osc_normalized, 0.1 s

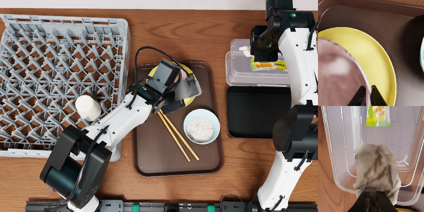R 483 -256 163, 27 0 -96, -96 0 -27, 7. L 358 -21 93, 34 -45 -83, -92 -33 -19, 5. Camera 44 39 902, 32 1 -95, 1 -100 0

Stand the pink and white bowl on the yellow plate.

[0.016, -0.036, -0.012, 0.000, -0.011, -0.022, 0.95, 0.000, 0.000, 0.000, 0.000, 0.000, 0.000, 1.00]
